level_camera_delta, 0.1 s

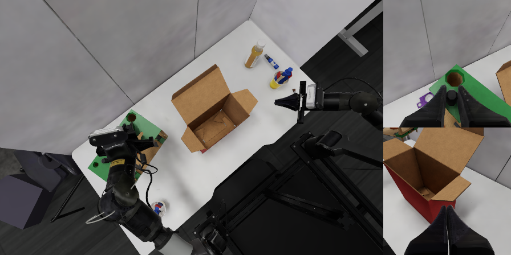R 312 643 219, -86 49 15, 17 -1 99, 0. L -177 536 104, -14 59 80, 98 -2 18, 14. Camera 948, 1 98 20, 100 -1 0

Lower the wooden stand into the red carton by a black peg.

R500500498500499500500 L523455500507497505486
